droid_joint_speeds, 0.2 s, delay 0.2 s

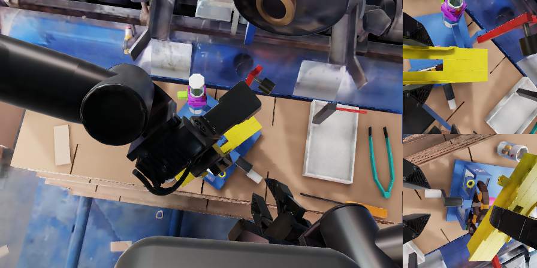R joints 107 -129 -57 -152 -78 45 -80, 231 -96 47, 63 22 -74, 75 -41 52, 37. L joints 84 140 70 -133 132 29 60, 299 21 92, 25 -22 -94, -70 -72 -2, 54. Camera 148 24 773, 25 4 -97, 16 -99 0

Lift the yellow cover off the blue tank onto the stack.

[0.00, 0.00, 0.00, 0.00, 0.00, 0.00, 0.00, 0.63, -0.37, -1.00, -0.12, -0.44, -1.93, 0.88, -2.01, 0.60]
